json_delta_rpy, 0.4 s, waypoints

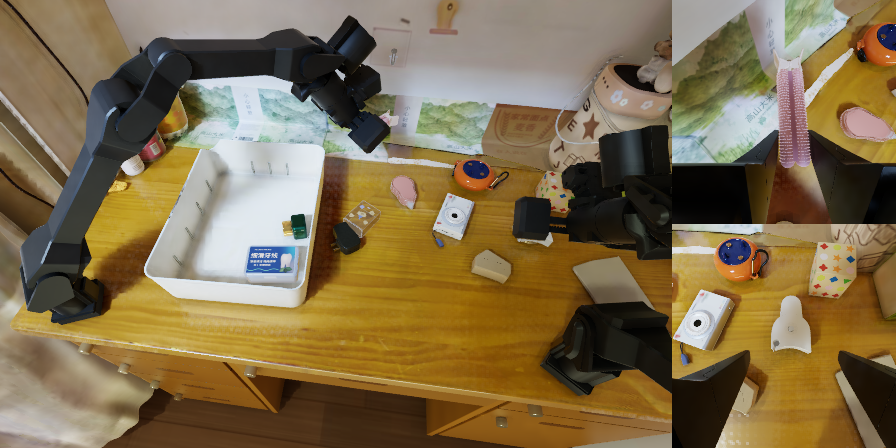R 198 -382 95, 55 -1 -84, -1 -100 0, 82. L 403 -43 95, 37 -42 -83, -75 -66 0, 22. Camera -186 -62 566, 59 8 -81, 13 -99 0

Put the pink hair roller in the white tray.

{"right": {"position": {"x": -0.1, "y": 0.2, "z": -0.1}}, "left": {"position": {"x": -38.5, "y": 38.3, "z": 60.4}, "rotation": {"roll": 1.3, "pitch": 0.7, "yaw": -2.5}, "grip": 0.00}}
